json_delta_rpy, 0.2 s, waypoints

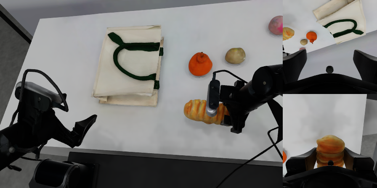R 210 -118 114, 2 24 -97, -99 15 2, 54. L 143 247 310, 67 -30 -68, 50 86 11, 89. Camera -4 1 726, 40 21 -89, 9 -98 -18

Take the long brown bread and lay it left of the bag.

{"right": {"position": {"x": 38.5, "y": 21.5, "z": 45.4}, "rotation": {"roll": -0.5, "pitch": 0.1, "yaw": 6.4}, "grip": 0.40}, "left": {"position": {"x": 38.5, "y": -47.2, "z": 4.3}, "rotation": {"roll": 3.0, "pitch": 5.0, "yaw": -17.8}, "grip": 0.89}}
